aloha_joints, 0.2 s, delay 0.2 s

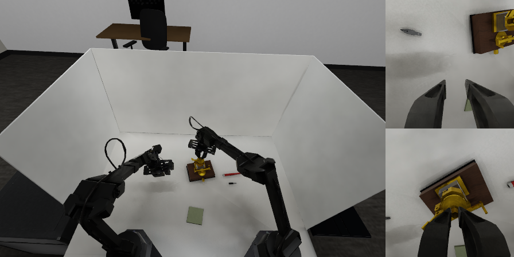R joints 32 40 -25 -2 75 53, 449 -9 129, 1 0 -100, -33 -94 0, 11. L joints -8 1 38 -28 41 10, 332 178 144, 18 -34 -92, 0 -94 35, 27. Camera -114 69 943, 70 -3 -72, -1 -100 3
[-0.145, 0.011, 0.657, -0.496, 0.711, 0.173, 0.39, 0.565, 0.699, -0.443, -0.030, 1.303, 0.922, 0.15]

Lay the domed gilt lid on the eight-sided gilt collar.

[-0.145, 0.011, 0.657, -0.496, 0.711, 0.173, 0.38, 0.564, 0.704, -0.433, -0.028, 1.290, 0.913, 0.00]
